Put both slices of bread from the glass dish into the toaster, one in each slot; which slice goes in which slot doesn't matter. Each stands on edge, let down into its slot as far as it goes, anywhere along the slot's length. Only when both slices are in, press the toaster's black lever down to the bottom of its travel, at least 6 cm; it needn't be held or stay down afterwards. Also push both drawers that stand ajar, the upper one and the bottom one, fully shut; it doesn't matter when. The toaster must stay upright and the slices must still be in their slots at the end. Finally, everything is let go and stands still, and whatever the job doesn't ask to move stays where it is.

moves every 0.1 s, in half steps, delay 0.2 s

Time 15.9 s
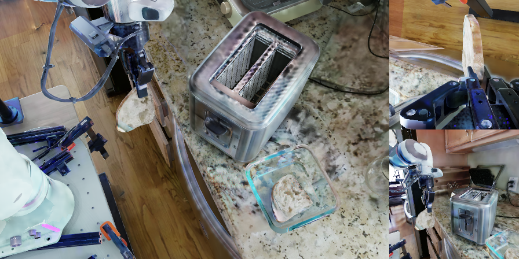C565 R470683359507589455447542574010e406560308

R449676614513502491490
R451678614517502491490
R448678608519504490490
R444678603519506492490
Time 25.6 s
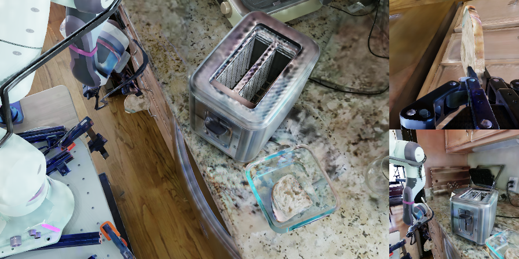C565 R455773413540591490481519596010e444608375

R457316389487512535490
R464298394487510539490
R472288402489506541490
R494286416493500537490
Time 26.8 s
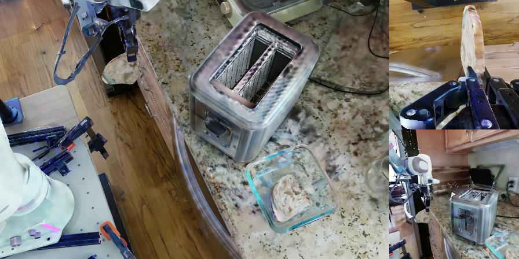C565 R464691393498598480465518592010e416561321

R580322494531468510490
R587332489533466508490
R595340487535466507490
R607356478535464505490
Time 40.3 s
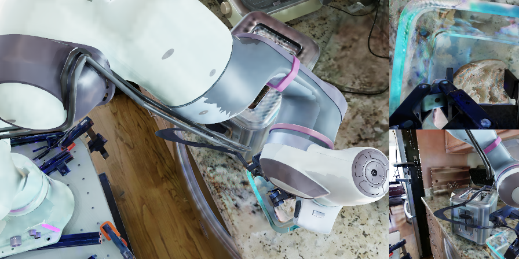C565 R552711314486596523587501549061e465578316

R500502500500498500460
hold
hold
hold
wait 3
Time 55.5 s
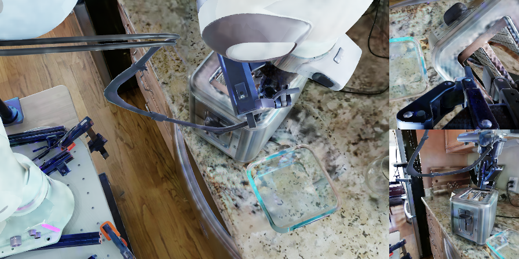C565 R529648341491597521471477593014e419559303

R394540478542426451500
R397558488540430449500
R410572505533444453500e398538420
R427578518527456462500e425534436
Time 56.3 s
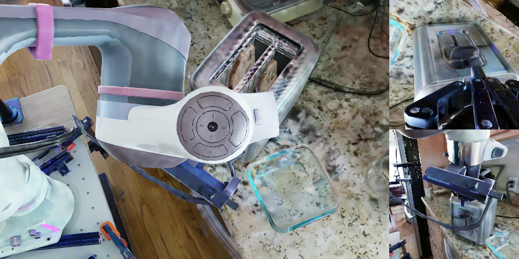C565 R510663332505588546419477553000e396564284

R499556516506496494500
R501566514504496496500
R501576510504496496500
R499584508
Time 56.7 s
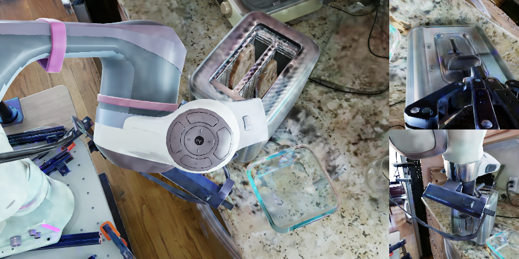C565 R509670335507587549417478551000e399564283

R498582504
R496582504
R496576504
R496570504
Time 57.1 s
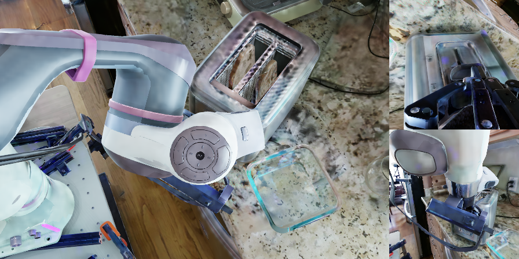C565 R509679335507586550416477550000e406563284

R496560504
R496554502
R496546502
R496540502
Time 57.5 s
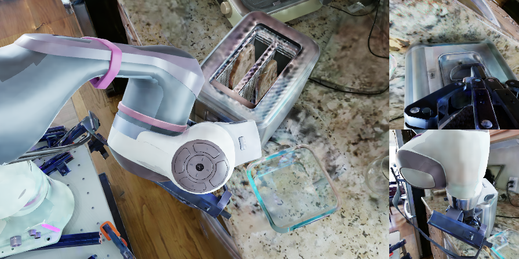C565 R510687335507586551416477550000e412562285

R496536502
R496534502e528496524
R496532502e526496524
R496530502
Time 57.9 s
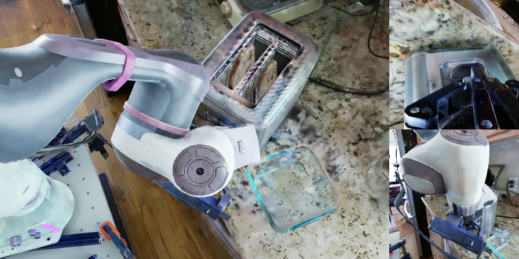C565 R510691335507586551416477550000e416561287

R500500500500500500500
hold
R498498500
hold
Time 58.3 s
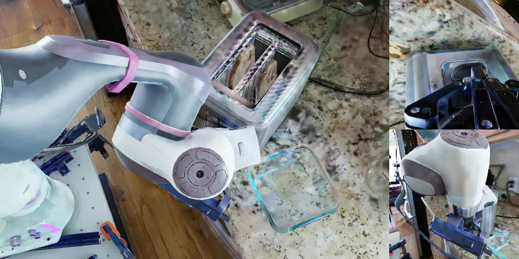C565 R510691335507586551417477550000e416561287

R496500500
R496500500
R492474495500498500540
R489446491500498500540
R483408487500498500540
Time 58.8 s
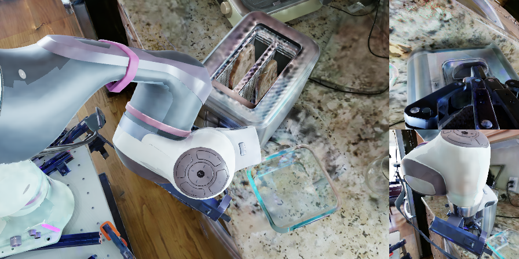C565 R510690335507586551417477551001e415561287

R479376486500500502540
R475362484498498502540
R473360482494498504540
R473382484494498504540
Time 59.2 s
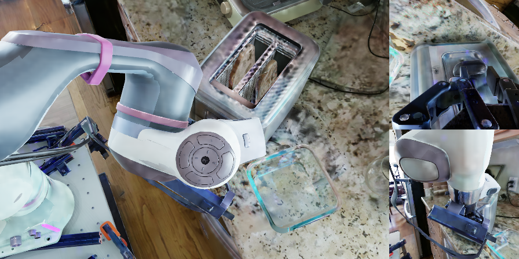C565 R510678333505588547417478551037e406563285

R475404488492498505540
R477442492494498504534
R482470495496498504526
R484488497498498504517
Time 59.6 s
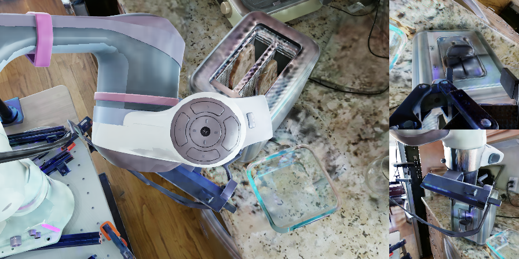C565 R508664331504590544417479551066e395565283

R486494497500498504509
R486496497
R488494497
R490494499
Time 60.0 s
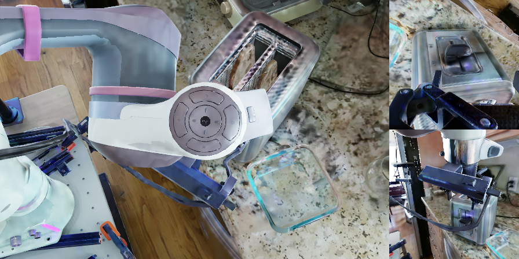C565 R508662331503590543417478552088e393565283

R494494498
R496494500
R496496500
hold
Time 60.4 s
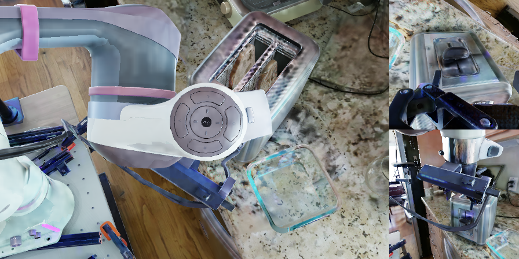C565 R506661330502590543417477551088e393565283

hold
hold
hold
R500504500
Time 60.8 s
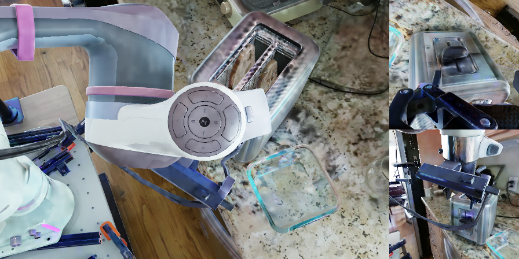C565 R506661330502590543417477551088e392565283

R500504500
R500504500
R500504500
R500504500
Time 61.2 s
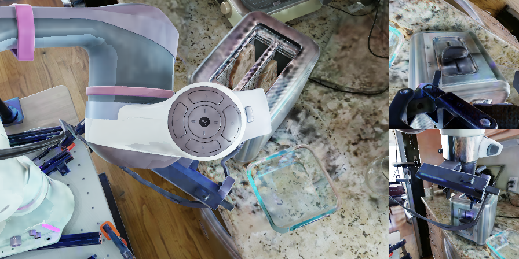C565 R506661330502590543417477551088e392565283

hold
hold
hold
hold
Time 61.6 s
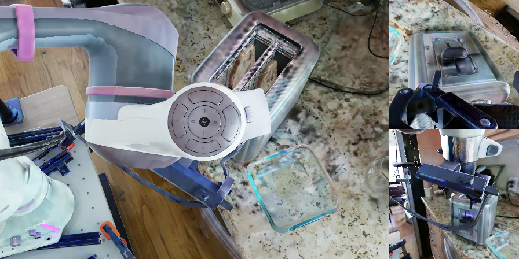C565 R506661330502590543417477551088e392565283

hold
hold
hold
hold
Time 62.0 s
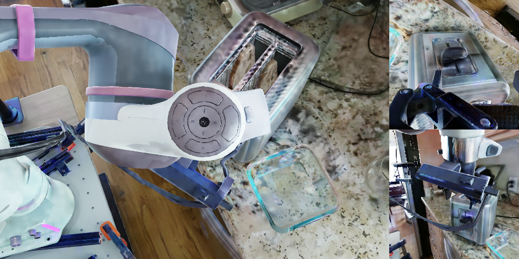C565 R506661330502590543417477551088e392565283

done
